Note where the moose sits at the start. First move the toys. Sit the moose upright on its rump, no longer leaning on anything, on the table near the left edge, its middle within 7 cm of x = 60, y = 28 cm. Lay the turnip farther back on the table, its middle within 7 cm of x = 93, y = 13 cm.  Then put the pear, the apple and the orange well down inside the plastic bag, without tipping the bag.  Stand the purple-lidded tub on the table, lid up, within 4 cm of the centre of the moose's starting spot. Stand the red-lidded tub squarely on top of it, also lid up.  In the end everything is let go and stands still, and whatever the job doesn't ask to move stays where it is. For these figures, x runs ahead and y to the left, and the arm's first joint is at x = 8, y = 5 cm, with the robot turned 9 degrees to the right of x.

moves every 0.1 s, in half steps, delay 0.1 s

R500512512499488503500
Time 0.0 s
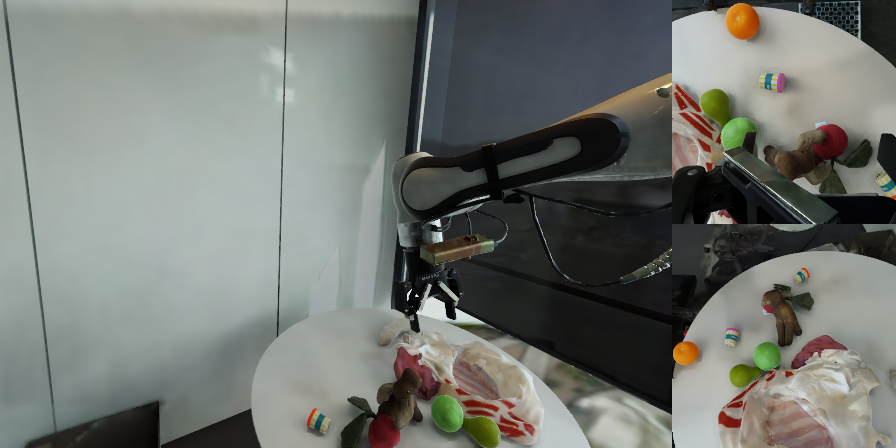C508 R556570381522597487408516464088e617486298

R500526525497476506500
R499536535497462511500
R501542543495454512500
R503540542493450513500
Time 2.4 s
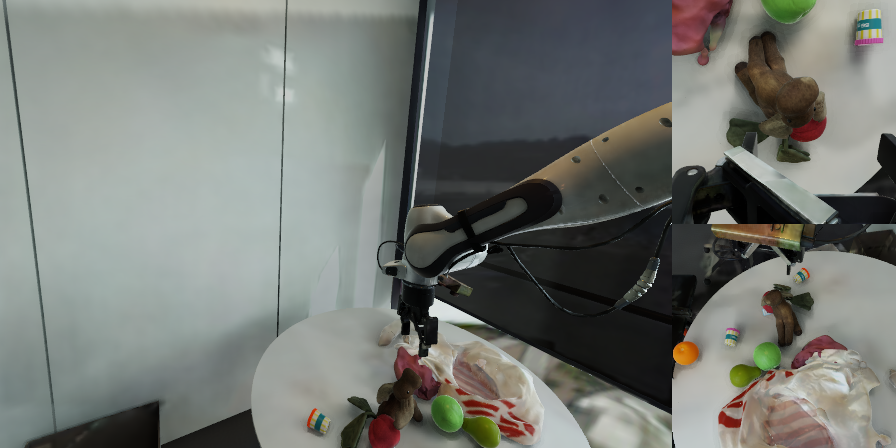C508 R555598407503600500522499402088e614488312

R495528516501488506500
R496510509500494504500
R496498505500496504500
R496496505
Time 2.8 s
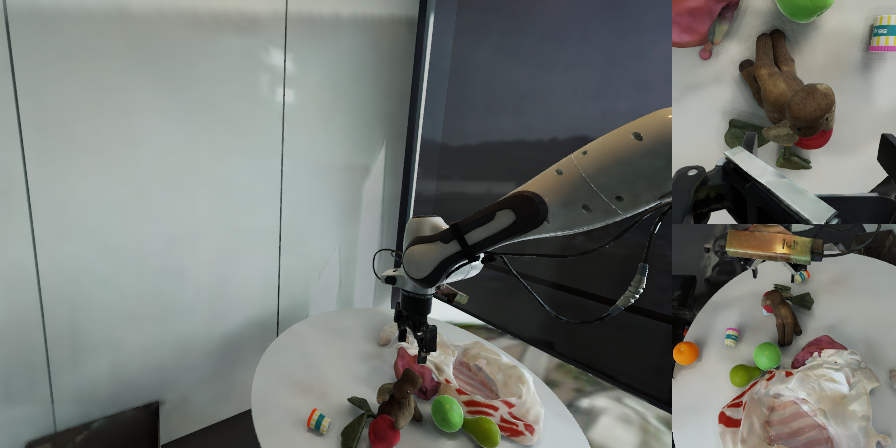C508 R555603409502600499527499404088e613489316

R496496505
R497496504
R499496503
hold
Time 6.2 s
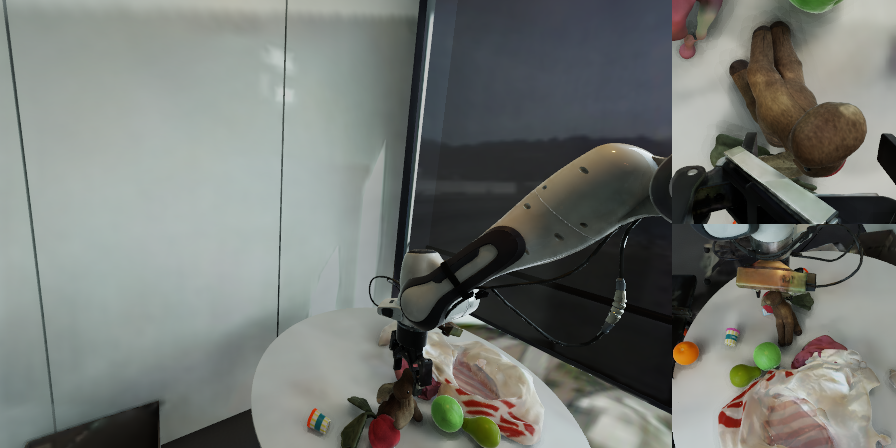C508 R554624408501600500529500404088e609493325

R500498500501500502460
R500498500500500500460
R501498497500500500460
R501498497498500501460
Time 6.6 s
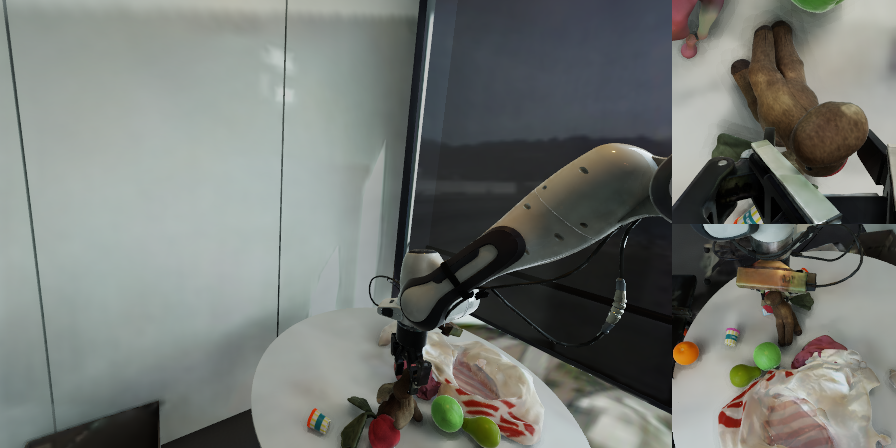C508 R554624408500600501529501404054e609493325

R501498497498500501460
R502498499500500500460
R502498499500500500466
R502498499498500501469
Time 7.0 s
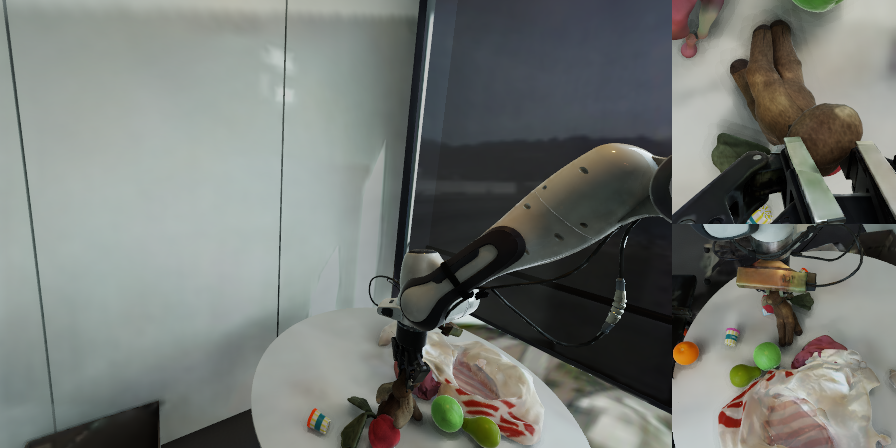C508 R554624408500600501529501404031e609493325

R502498499498500501469
R502498499498500501469
hold
hold
hold
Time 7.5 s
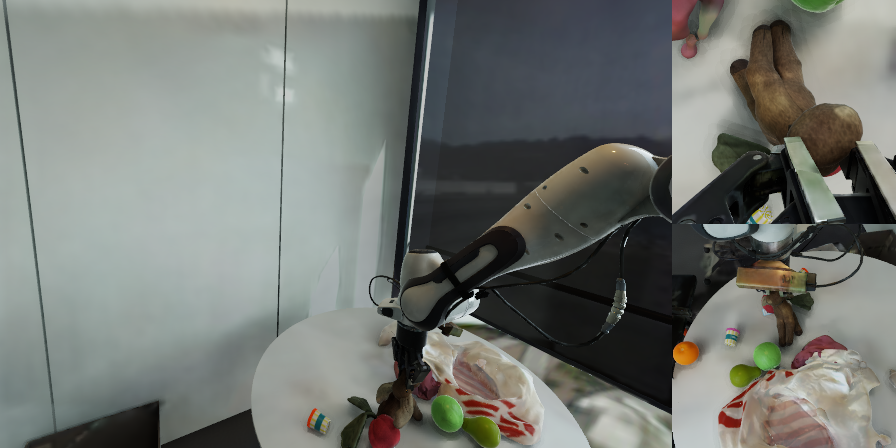C508 R554624408500600501529501404031e609493325

hold
hold
hold
hold
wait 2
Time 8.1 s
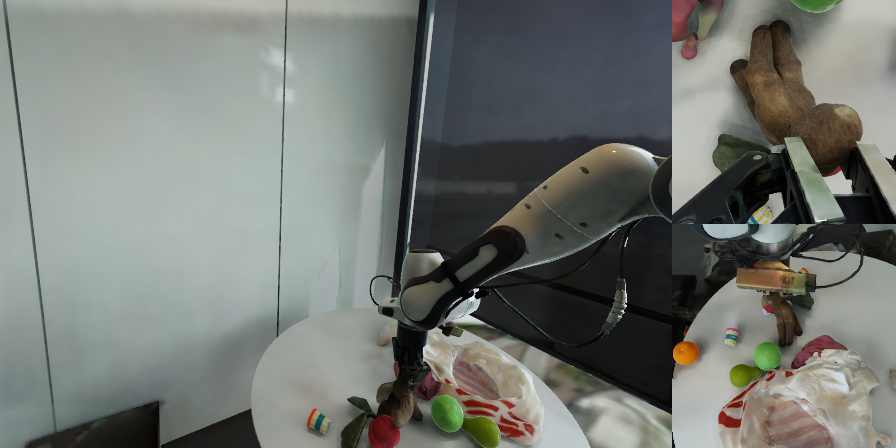C508 R554623409500600500529500404030e609493325

hold
hold
hold
R499462498
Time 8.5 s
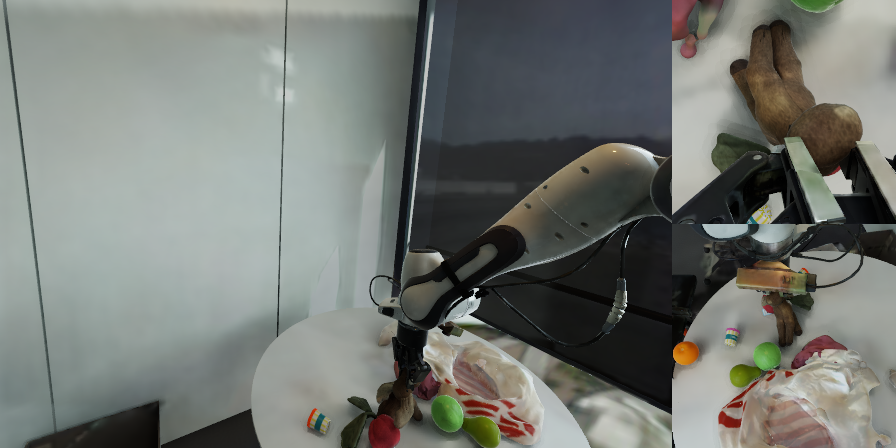C508 R554623408500600500529500404030e609493325

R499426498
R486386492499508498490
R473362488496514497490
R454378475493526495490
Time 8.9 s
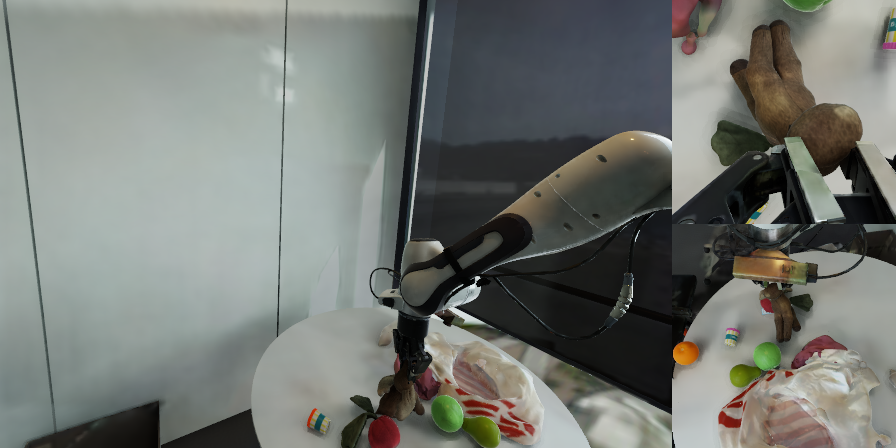C508 R553614407500600498529498404030e610491321

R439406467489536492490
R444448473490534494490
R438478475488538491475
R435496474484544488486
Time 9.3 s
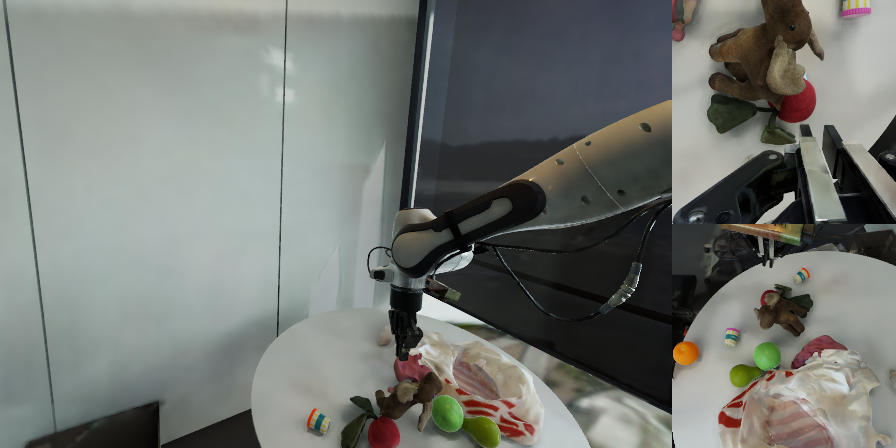C508 R545598399503600491515491402008e611489315

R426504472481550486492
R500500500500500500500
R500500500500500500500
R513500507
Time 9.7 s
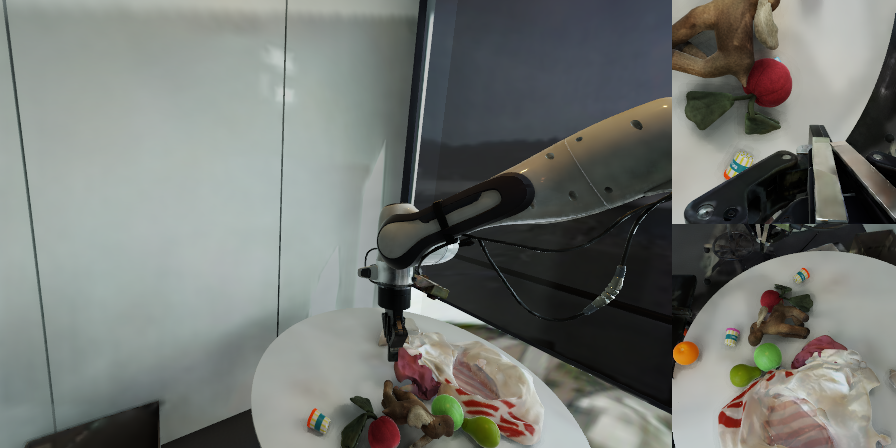C508 R541597394505599485506485401000e609490316

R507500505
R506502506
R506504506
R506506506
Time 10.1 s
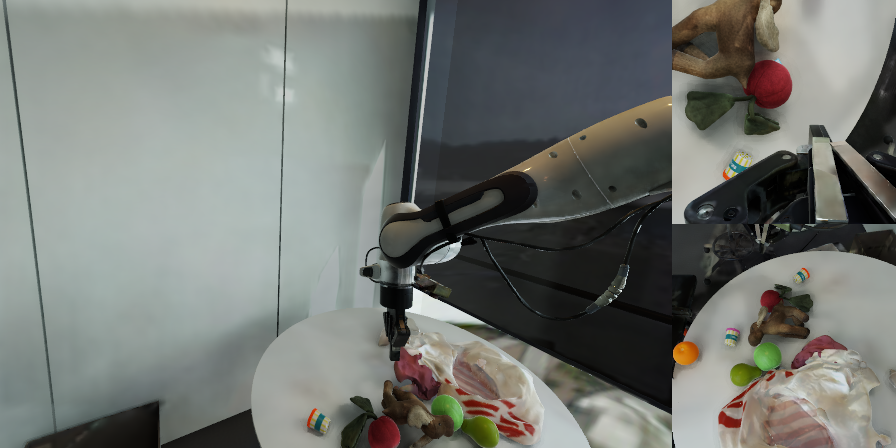C508 R541596394504599485505485401000e610490316

R504504507
R502504508
R502502508
R499502507
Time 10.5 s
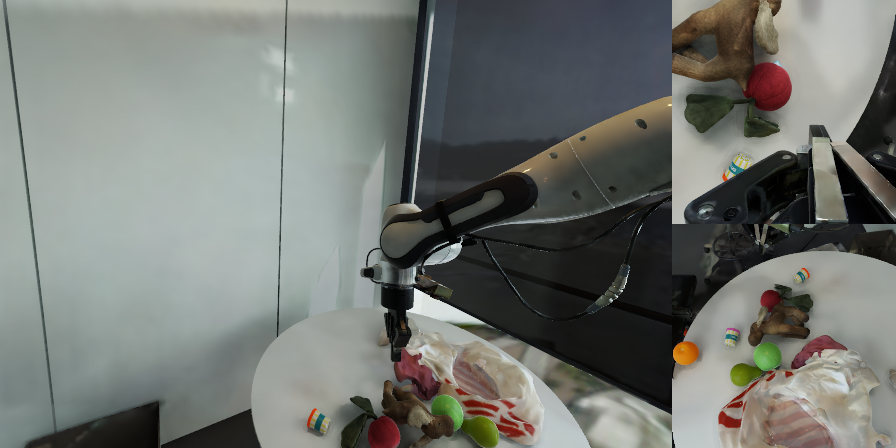C508 R542597394505599485505485401000e610490316

R498502505
R497502504
hold
hold
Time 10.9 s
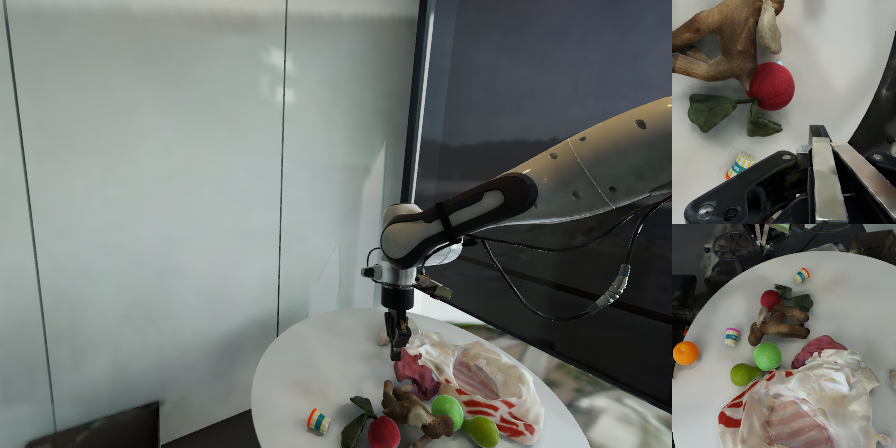C508 R542597395504599486505486401000e610490316

hold
hold
R519510501503520501540
R536522503505540504540
